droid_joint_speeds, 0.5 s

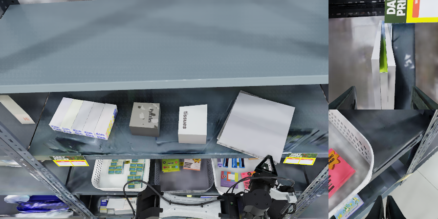R joints -42 16 16 -45 -8 0, 150 -334 94, 61 -37 -71, -59 -80 -9, 6. L joints -88 105 92 13 -66 90, 168 -247 388, 93 -38 0, 0 1 -100, 54. Camera -254 1 1240, 60 10 -79, 6 -99 -8

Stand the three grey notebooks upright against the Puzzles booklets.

[0.00, 0.00, 0.00, 0.00, 0.00, 0.00, 0.95, 0.05, 0.04, 0.05, 0.00, 0.05, 0.00, 0.62]
